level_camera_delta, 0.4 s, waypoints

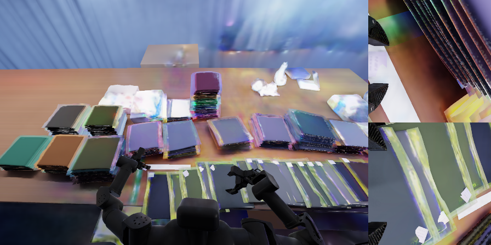R 263 1123 439, -54 82 17, 29 0 96, 105. L -359 1247 644, 18 90 39, 90 1 -44, 61. Camera 1266, -2 74 67, 100 3 0

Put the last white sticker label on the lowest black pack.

R500500500500500500499 L500506500500500500459
